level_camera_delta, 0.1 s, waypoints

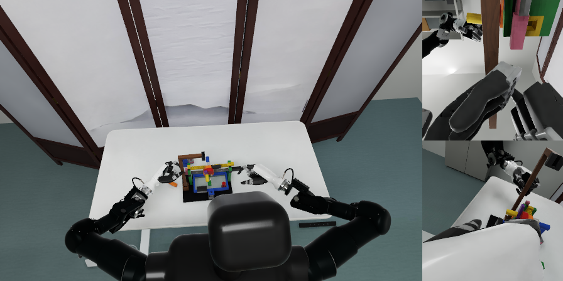R 116 960 473, -92 34 -19, -30 -31 90, 34, tips -18 137 186, -13 183 188, -25 143 149, -46 148 144, -68 151 138. L -135 985 527, 96 -26 9, -10 -2 99, 12, tips 45 122 189, 46 177 194, 49 130 149, 69 134 140, 89 138 129. Camera 1182, -1 82 57, 100 1 0

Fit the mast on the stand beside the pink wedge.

R500500500500500500506t500501499i500499500 L499504498499499500488i500500500m500500500
